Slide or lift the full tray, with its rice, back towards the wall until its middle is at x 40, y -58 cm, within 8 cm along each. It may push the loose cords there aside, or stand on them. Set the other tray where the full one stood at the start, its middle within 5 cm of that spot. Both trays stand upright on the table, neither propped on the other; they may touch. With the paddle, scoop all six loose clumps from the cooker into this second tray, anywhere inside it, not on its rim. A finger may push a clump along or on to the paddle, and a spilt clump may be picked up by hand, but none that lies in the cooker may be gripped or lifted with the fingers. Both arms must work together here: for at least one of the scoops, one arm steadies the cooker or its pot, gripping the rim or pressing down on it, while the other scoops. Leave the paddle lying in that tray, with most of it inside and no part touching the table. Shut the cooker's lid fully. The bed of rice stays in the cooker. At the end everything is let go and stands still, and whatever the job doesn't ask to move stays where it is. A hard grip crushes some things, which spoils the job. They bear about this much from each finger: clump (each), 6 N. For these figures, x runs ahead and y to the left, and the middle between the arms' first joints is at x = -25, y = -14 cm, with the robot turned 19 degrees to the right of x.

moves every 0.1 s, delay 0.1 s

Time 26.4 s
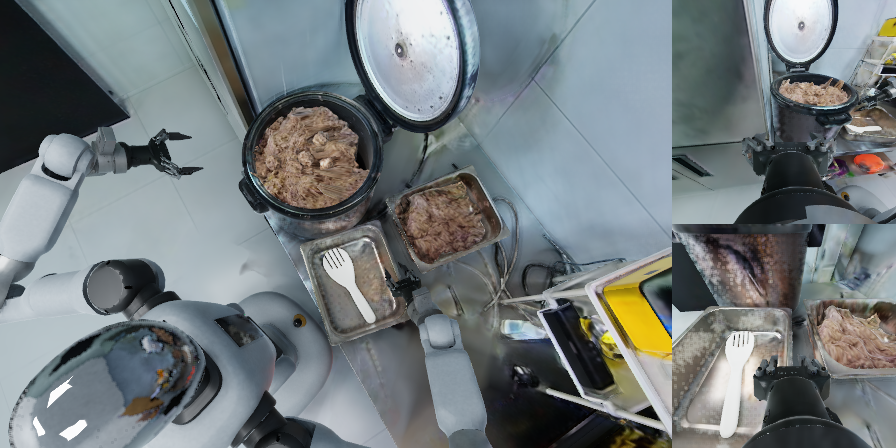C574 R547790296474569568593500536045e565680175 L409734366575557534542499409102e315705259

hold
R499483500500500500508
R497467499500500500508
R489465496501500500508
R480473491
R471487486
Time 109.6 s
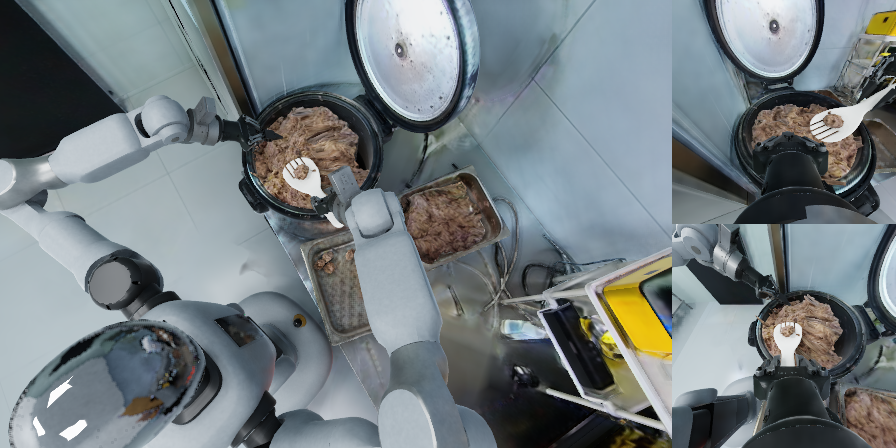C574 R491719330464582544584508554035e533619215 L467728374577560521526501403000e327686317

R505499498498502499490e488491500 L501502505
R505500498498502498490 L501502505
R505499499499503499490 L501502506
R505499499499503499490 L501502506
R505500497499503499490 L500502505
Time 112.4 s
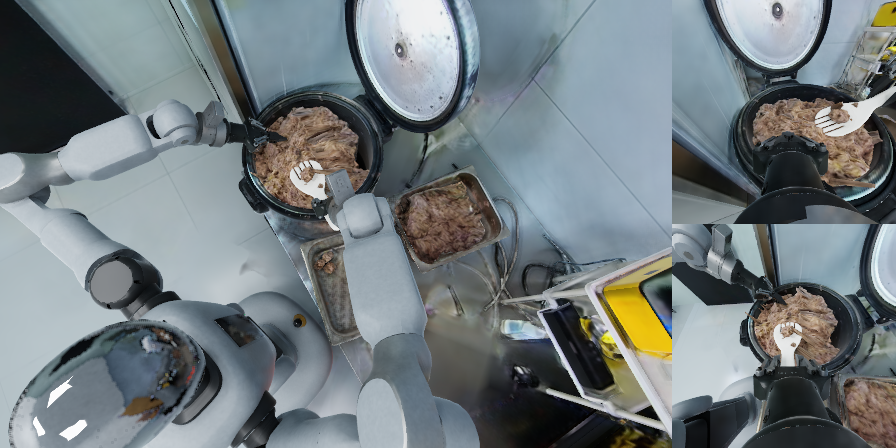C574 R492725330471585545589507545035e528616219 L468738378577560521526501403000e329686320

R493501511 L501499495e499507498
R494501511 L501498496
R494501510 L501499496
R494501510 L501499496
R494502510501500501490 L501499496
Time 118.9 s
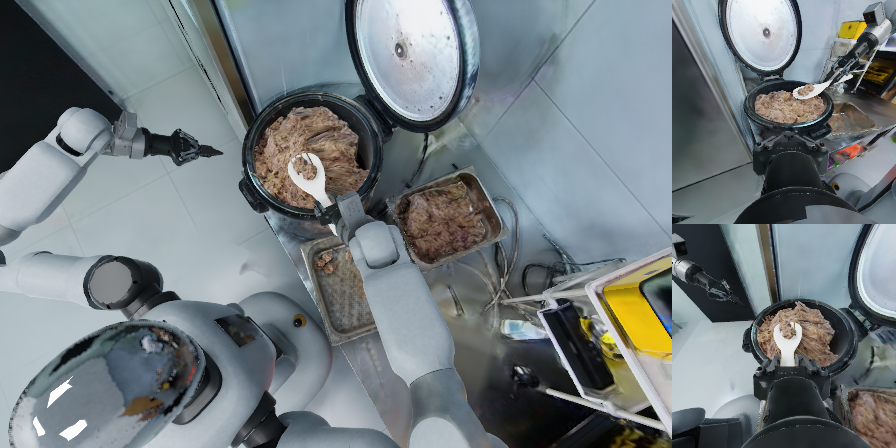C574 R493721329464572559588506546035e543626207 L427725360580558515518500402000e313687278

R500501497 L494499499e500506498
R500501497 L494500500500501500500e500506498
R500501497 L495499500
R500501498 L498499501
hold
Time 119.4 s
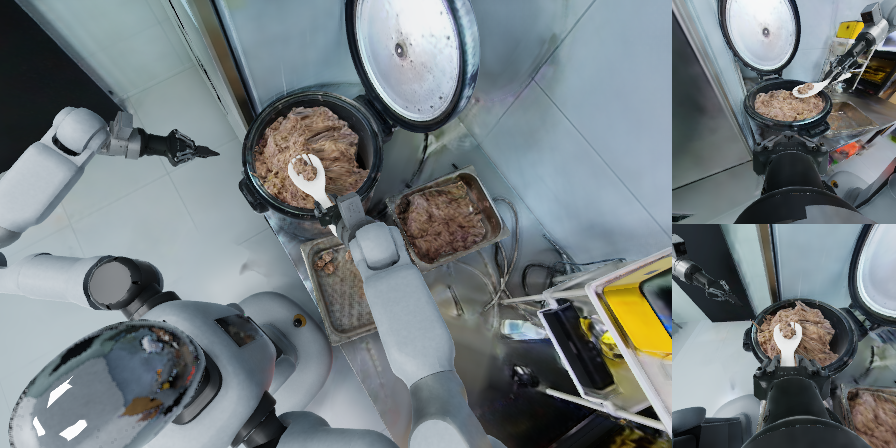C574 R493721328464572559588507546035e544626205 L425725359580558514517500401000e313688277

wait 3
R510499489500499500490
R519498478500497500490
R525497474500497500490
R525497474499497500490
R518498482
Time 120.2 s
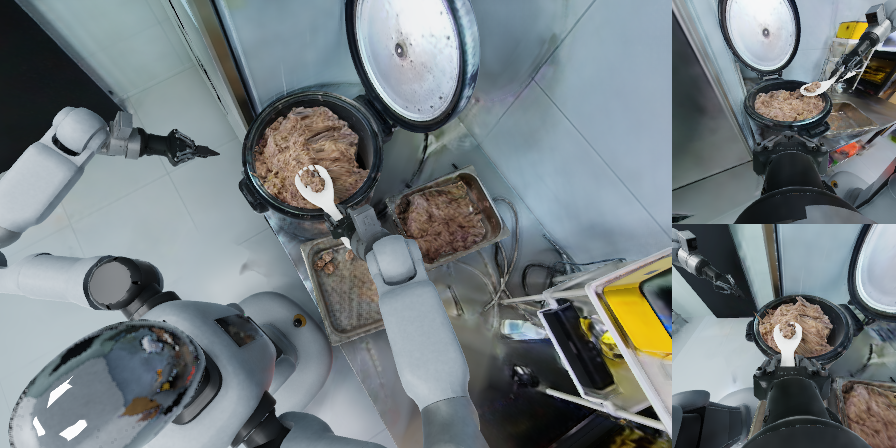C574 R500721319461573556586506551035e546628197 L425725360580558514517500401000e313688276

R519498483500498500490
R521498476500496500490
R525498476500498500490
R525497478500498500490
R525497476500497500490
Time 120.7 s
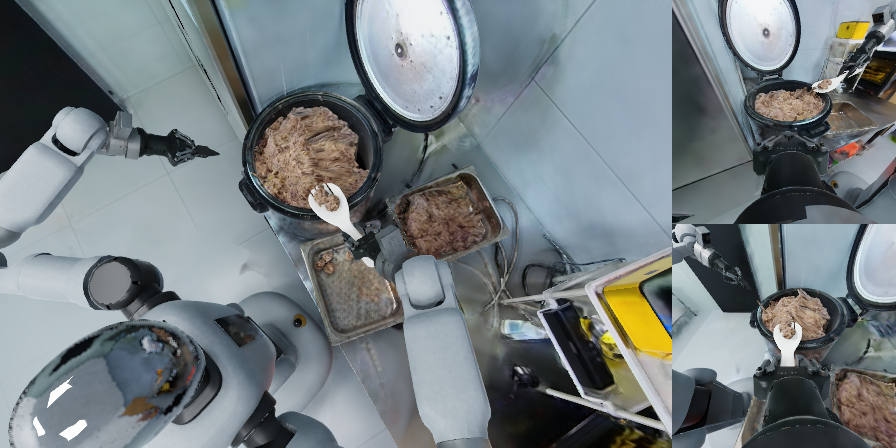C574 R511721307458574553583507556035e548631184 L425725360580558514517500401000e313688276

R526497476500497500490
R517498487
R517498487501499500490
R521498478500497499490
R527497475500497500490e497505480
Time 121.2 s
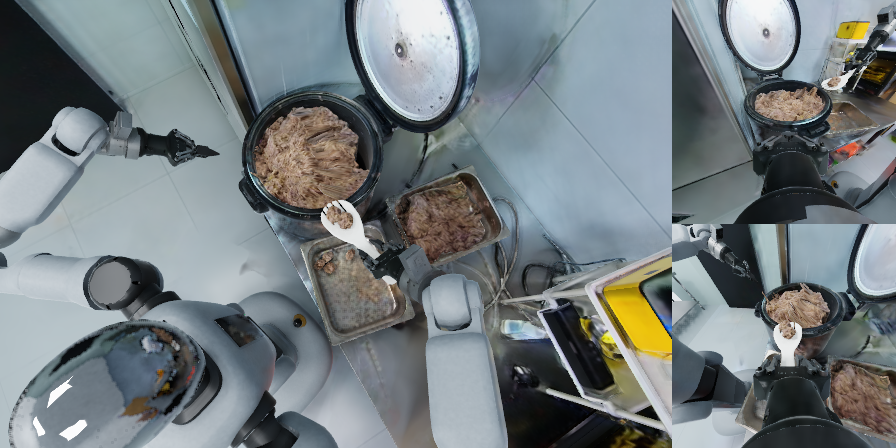C574 R520720296456575550579507561035e548634174 L425725360580558514517500401000e313688276

R517497487
R518500486500499500490
R520502478500497499490
R525502477500498499490
R520510479499498499490
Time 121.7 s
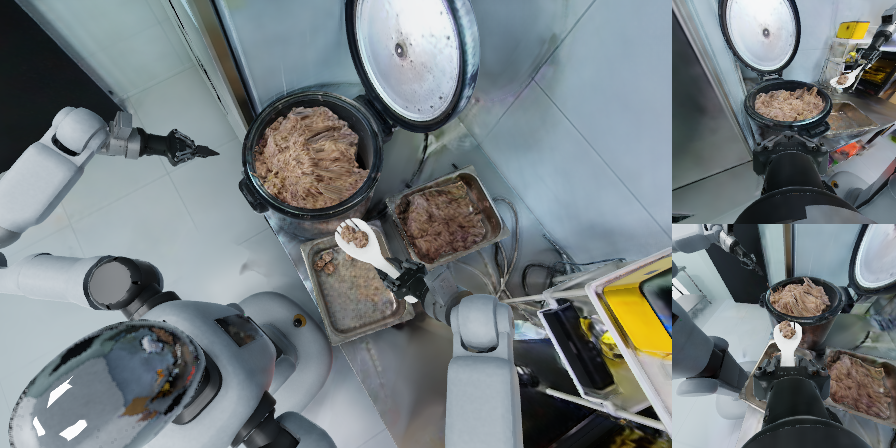C574 R530721285453575546576507565035e548637167 L425725360580558514517500401000e313688276

R518519481
R513519485499500500490
R508524489498500499490
R505531492498500498490
R502535492497500499490
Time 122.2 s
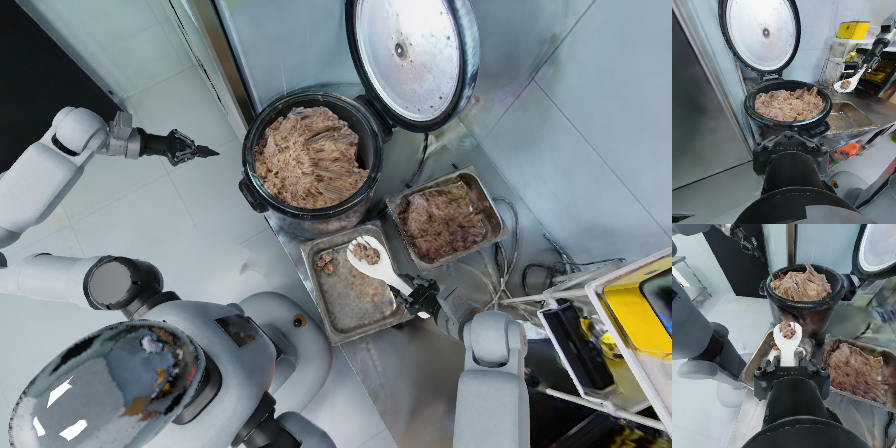C574 R538730277455578544575506566035e549641163 L425725360580558514517500401000e313688276

R500536494497500499490
R499537497497500498490
R498538498497500498490
R498523499
R497523499497499500490
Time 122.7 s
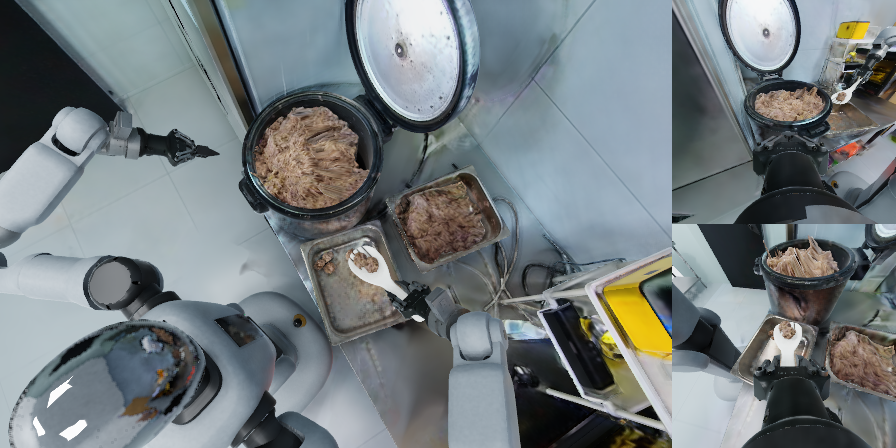C574 R538748275458581541575506566035e552643168 L425725360580558514517500401000e313688276

R499531502497499498490
R499538501497500497490
R498522501
R496522501497500499490
R498530504496500497490
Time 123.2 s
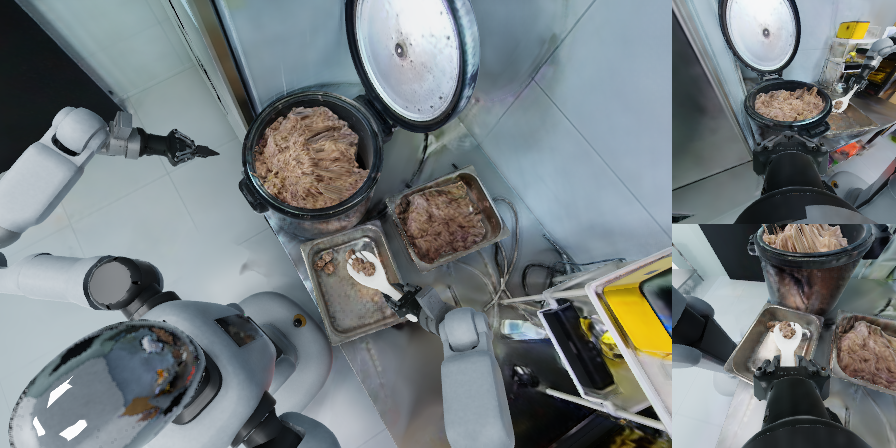C574 R538761275460584537575507566035e556645176 L425725360580558514517500401000e313688276

R497532502495500497490e506500530
R496529504494499495490e503497535
R495531505491499493490
R492521506490500491490
R492511508489500491490
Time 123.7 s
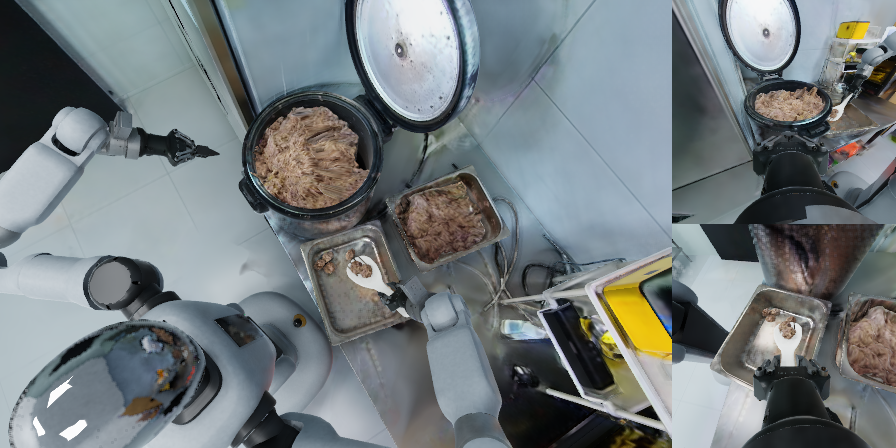C574 R536776277469591526576507564035e557644192 L425725360580558514517500401000e313688276

R490497509489498491490
R491490510489498490490
R492485511490499489490
R491484511489499489490e465469548
R496487500493499493490e468471532
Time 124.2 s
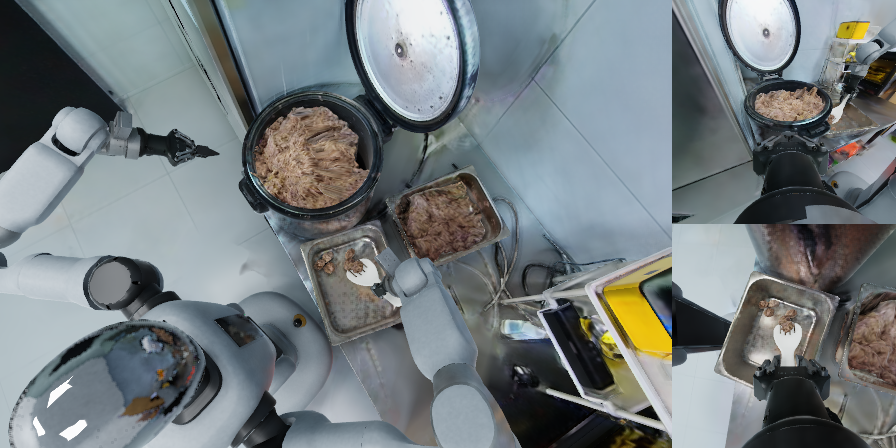C574 R532774280486599506578508563035e550636210 L425725360580558514517500401000e313688276

R506492489497498496490
R508499481499500500490
R506502486502499502490e496493493
R507507489504499504490e501498492
R509512491505498505490
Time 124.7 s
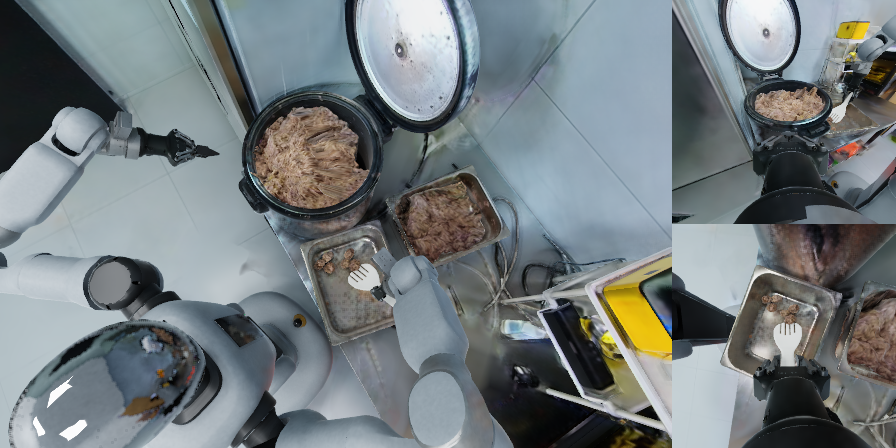C574 R534772275488599504576507565035e544628214 L425725360580558514517500401000e313688276

R508515493507498507490
R507517493507499508490
R508517494507499508490
R509517495507498508490
R509515495507499507490
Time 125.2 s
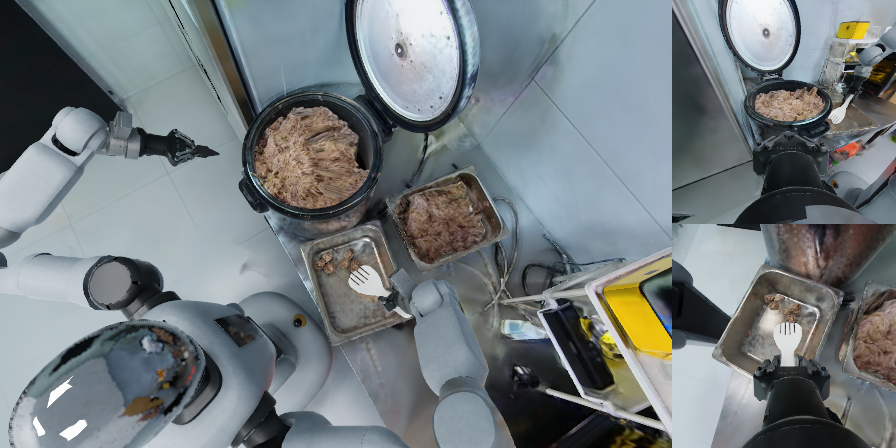C574 R537779273475595516572507569035e551635206 L425725360580558514517500401000e313688276

R508513496505499505490
R506511496504499504490
R504507499503500503490
R504506498502500503490
R503505499502499502490
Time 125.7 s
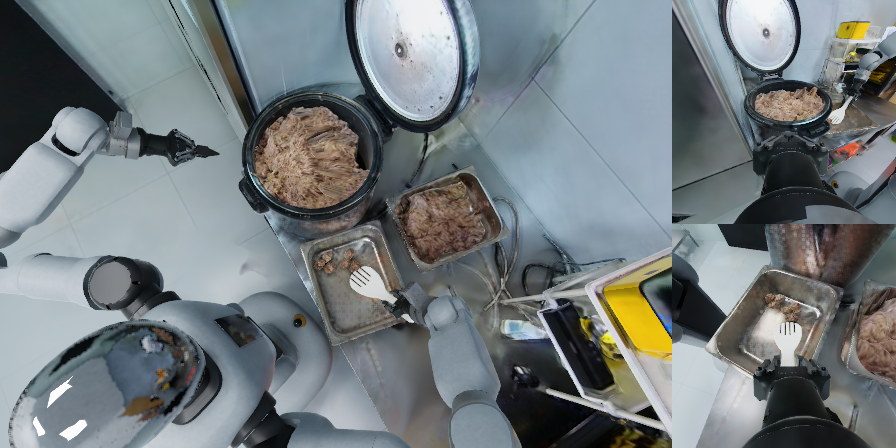C574 R540784271467591523569507572035e556642201 L425725360580558514517500401000e313688276

R504506498502500502490
R503506499502500502490
R503506498502500502490
R503505498502499502490
R503505498502500502490
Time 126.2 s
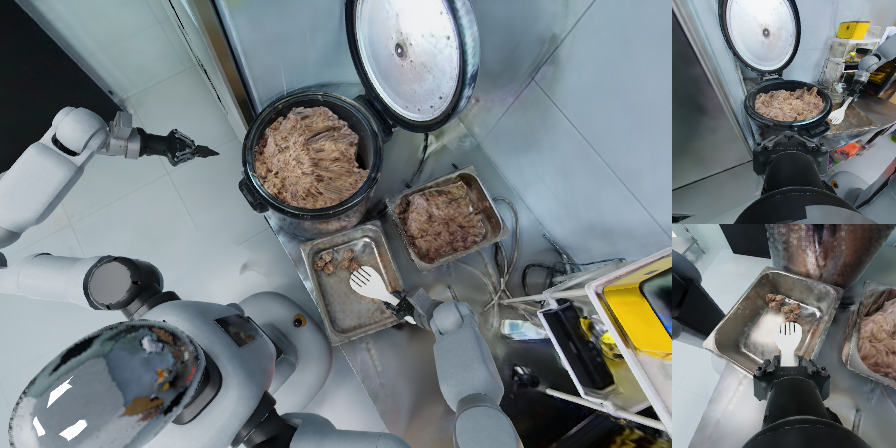C574 R541786270463589526568507573035e558646199 L425725360580558514517500401000e313688276

R502503499
R501502499
hold
hold
R501501501500500500505
hold
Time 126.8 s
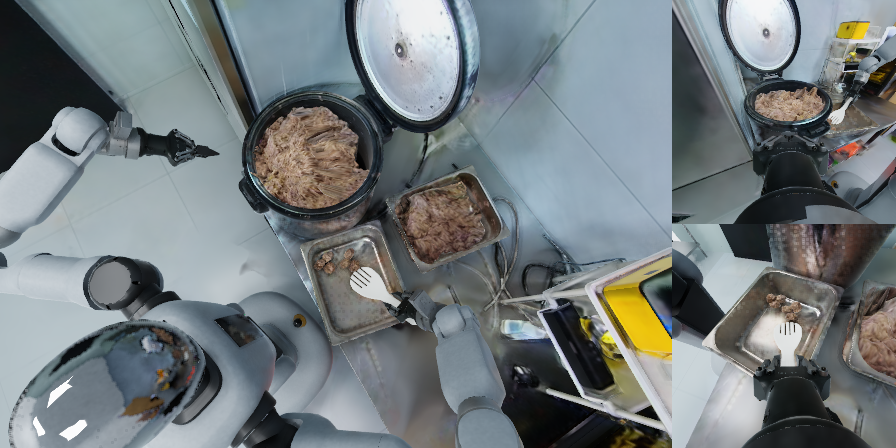C574 R542787270462588527568507573035e559647198 L425725360580558514517500401000e313688276

hold
hold
hold
R499500501500500500524
R500500500500500500524
R500500500500500500518
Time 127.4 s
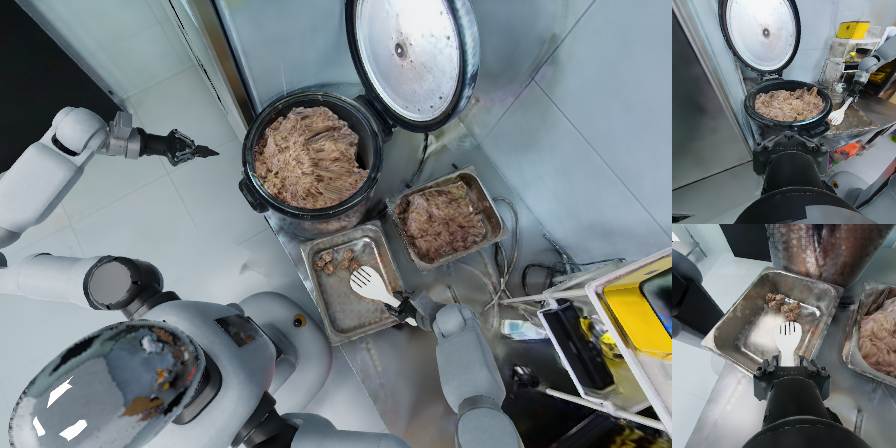C574 R542787270462588527568507573047e559647198 L425725360580558514517500401000e313688276

R500500500500500500505
hold
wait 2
R508483495500500500507
R515466490500500500507
R520457495502501500511
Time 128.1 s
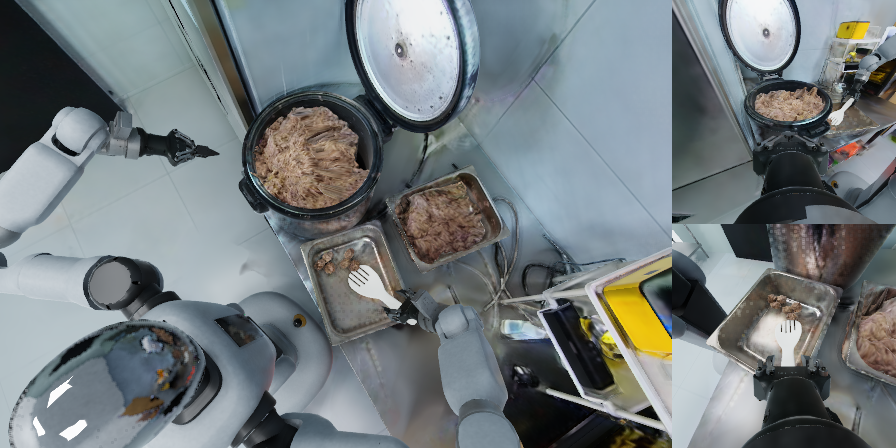C574 R543783269461588527568508573062e558645196 L425725360580558514517500401000e313688276

R519458501503502501508
R521458513505503502508
R522457522507504503505
R522457530509504504506
R521457534509504505500
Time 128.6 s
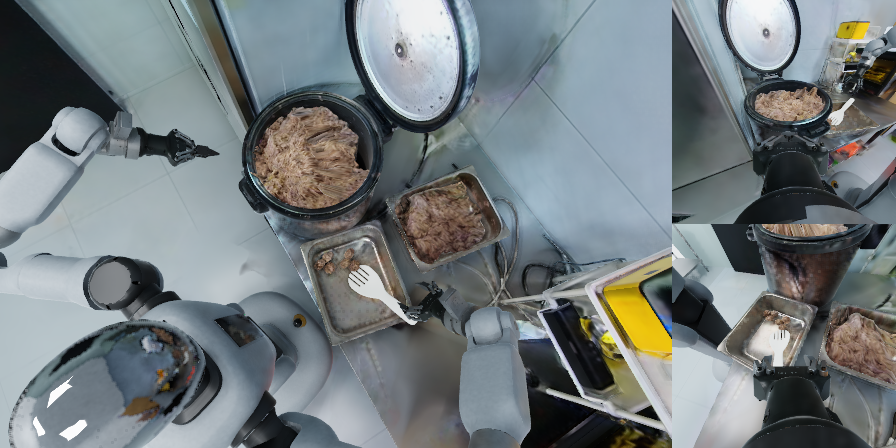C574 R553761274459584535571506570074e554639187 L425725360580558514517500401000e313688276

R522457534509505505506
R522458534509505504505
R521458533509504504507e501501505
R521458533509504504505
R521459533509504504506
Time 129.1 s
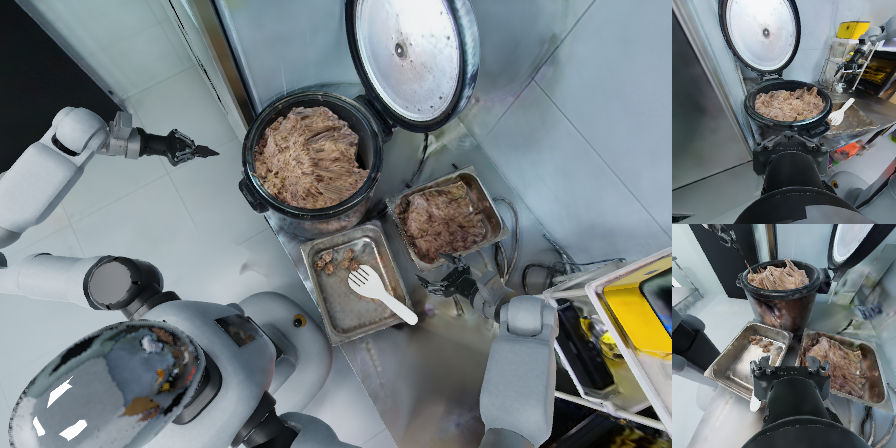C574 R562739291455573551576502565083e555640187 L425725360580558514517500401000e313688276

R520459534509504505500
R518460535509504507506
R516461537510504508500
R512464539511503510505
R509465540512503511500
